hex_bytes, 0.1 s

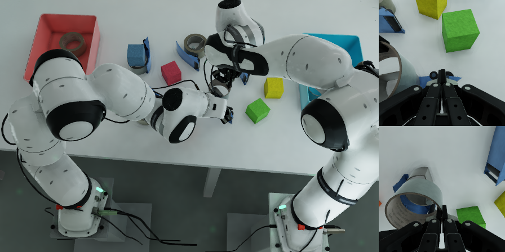R 162 1090 647, 9 97 -23, 92 1 39, 4. L 161 1123 558, 59 75 28, 42 1 -91, 0. Camera 1195, 1 92 40, 100 -1 0

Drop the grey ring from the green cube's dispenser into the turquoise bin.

800800800800800800FFF800800800800800800FEF
